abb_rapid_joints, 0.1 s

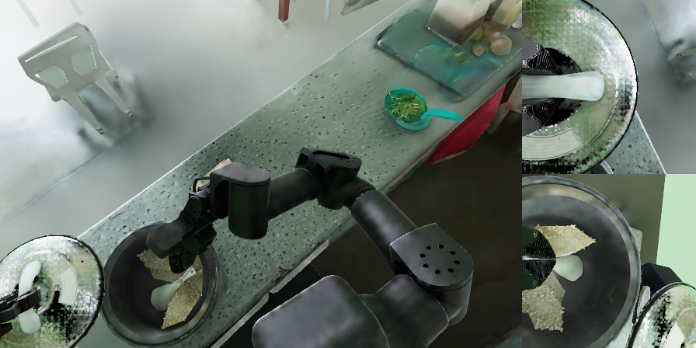R joints -61 -13 57 -120 -12 78 64, 330 151 214, -15 62 -77, 97 23 -1, 0. L joints -123 78 -97 -99 85 87 -14, 451 437 278, 35 -14 -93, -38 -92 0, 24. Camera 153 28 1010, 30 -21 -93, -58 -82 0
T_ROB_R: MoveAbsJ [-60.8,-13.4,57.4,-120.3,-12.3,78.5,64.4], vmax, fine, tool0;
T_ROB_R: g_MoveTo 0.0;
T_ROB_L: MoveAbsJ [-123.0,78.0,-97.2,-98.9,85.0,87.0,-13.7], vmax, fine, tool0;
T_ROB_L: g_MoveTo 24.1;

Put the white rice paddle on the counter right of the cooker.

T_ROB_R: MoveAbsJ [-61.0,-13.4,57.6,-120.5,-12.3,78.8,64.2], vmax, fine, tool0;
T_ROB_L: g_MoveTo 0.0;
